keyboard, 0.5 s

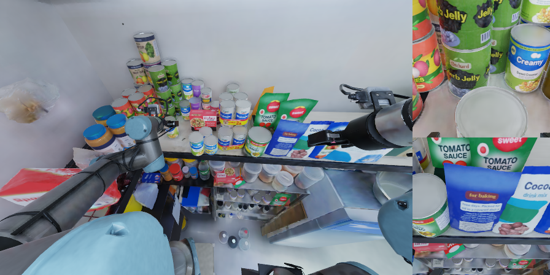R 344 335 260, 6 88 47, 100 -2 -9, 88. L -238 478 543, -2 64 76, 100 0 2, 87. Camera 596, -4 74 67, 100 5 0

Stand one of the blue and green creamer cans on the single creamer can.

L> f10 w18 x4
